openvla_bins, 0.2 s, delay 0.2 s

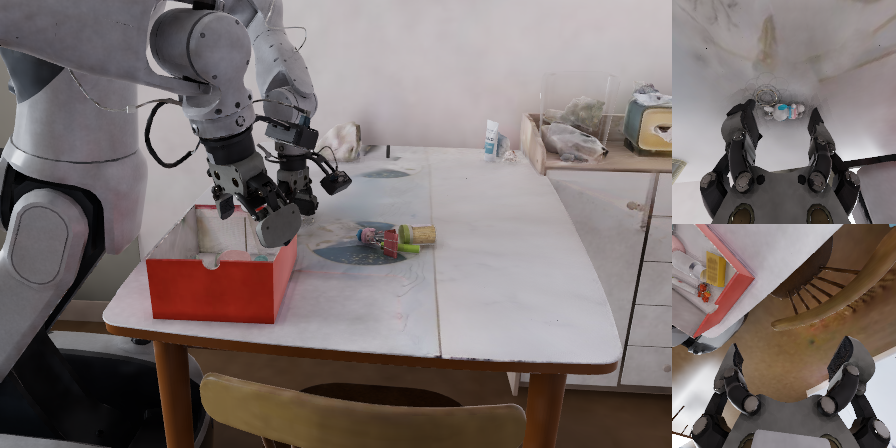R -102 11 841, 19 84 51, 69 26 -68, 119. L -92 -13 1426, 0 93 36, -51 31 -80, 67. Camera 512, 0 -93 -36

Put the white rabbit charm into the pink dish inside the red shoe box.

128 128 128 128 128 128 255 128 127 128 128 128 128 23
